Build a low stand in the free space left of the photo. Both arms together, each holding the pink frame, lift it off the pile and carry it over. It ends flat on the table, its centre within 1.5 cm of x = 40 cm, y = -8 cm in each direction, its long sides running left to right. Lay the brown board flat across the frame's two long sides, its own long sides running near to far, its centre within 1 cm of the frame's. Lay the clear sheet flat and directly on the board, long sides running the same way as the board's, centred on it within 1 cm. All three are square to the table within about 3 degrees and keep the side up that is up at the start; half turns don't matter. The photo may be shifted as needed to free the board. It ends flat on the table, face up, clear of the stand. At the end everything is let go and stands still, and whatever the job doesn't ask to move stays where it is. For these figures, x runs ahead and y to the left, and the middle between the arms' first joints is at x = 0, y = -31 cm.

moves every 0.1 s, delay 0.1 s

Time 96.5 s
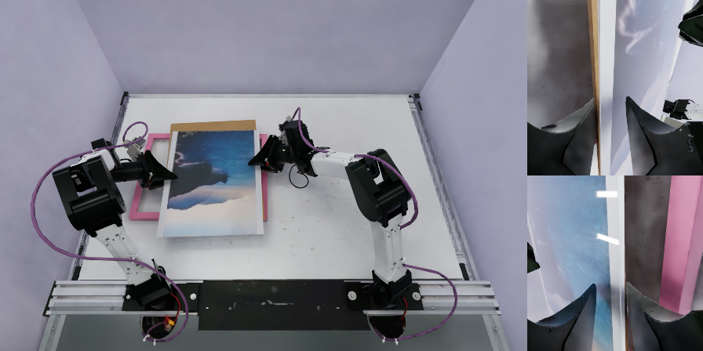C560 R491716391425553538557582498026 L429715376576551541551415512025

R475491509507499503490 L473508517512501504490
R480493510507499503490 L477509518512501504490
R484494511508499503490 L480510519513501505490
R488496511507500502490 L483511519513501505490
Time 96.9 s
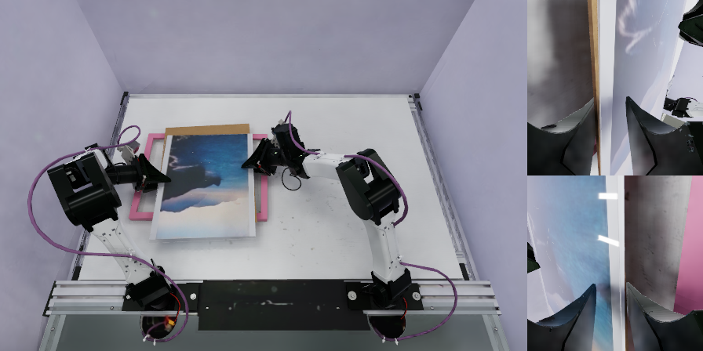C560 R485721391425555537558582497026 L424720376576552540551415514025

R491497510507500501490 L485511519513501506490
R493496510507500501490 L486510520513501506490
R494499509506499501490 L487511519513501506490
R495500508506499500490 L487512518512501506490
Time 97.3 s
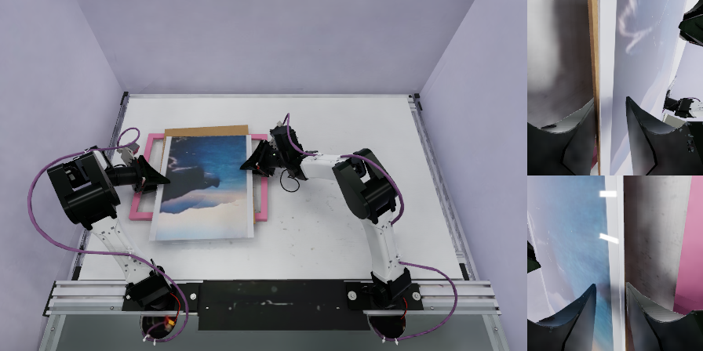C560 R485722391424554537557582497026 L423721376576551540551415512025

R495502507505500500490 L487513518511501506490
R496504506505500499490 L488514516510501506490
R497504506504500499490 L488513516510500506490
R497505505504500499490 L488514515509500507490
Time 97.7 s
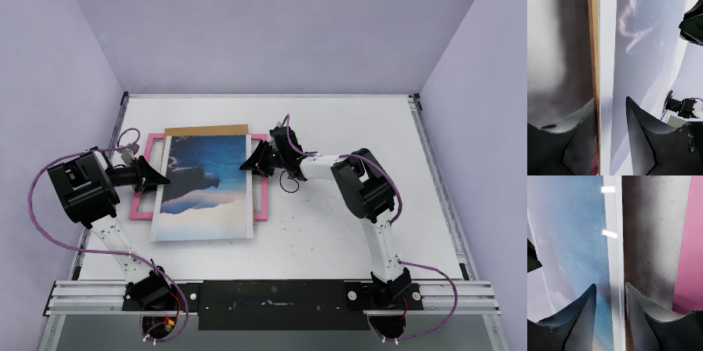C560 R484723391424553538557582498026 L423723377576550541551415510025

R498507504503500498490 L488514514508500507490
R498507504503500498490 L489514514508500507490
R499506503503500498490 L489514513508500506490
R499505503503500498490 L489513513507500506490
